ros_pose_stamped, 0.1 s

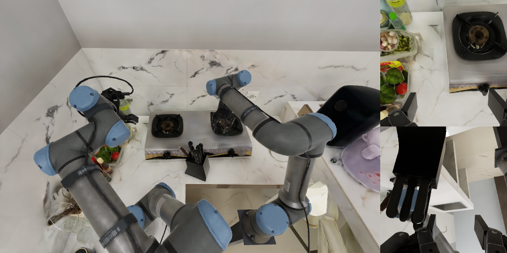R 414 -112 313, -81 26 -53, -35 -94 7, 50. L 375 357 420, 47 -3 -88, -1 -100 2, 88. Camera -127 71 992, 64 -3 -77, -2 -100 2
right_pose: {position: {x: 0.4139, y: -0.1125, z: 0.3130}, orientation: {x: -0.856, y: 0.172, z: 0.484, w: 0.054}}
right_gripper: {position: 0.0500}
left_pose: {position: {x: 0.3752, y: 0.3565, z: 0.4205}, orientation: {x: 0.970, y: -0.001, z: 0.243, w: 0.013}}
left_gripper: {position: 0.0876}

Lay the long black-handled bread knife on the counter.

right_pose: {position: {x: 0.4079, y: -0.0790, z: 0.2893}, orientation: {x: -0.788, y: 0.190, z: 0.583, w: 0.060}}
right_gripper: {position: 0.0344}
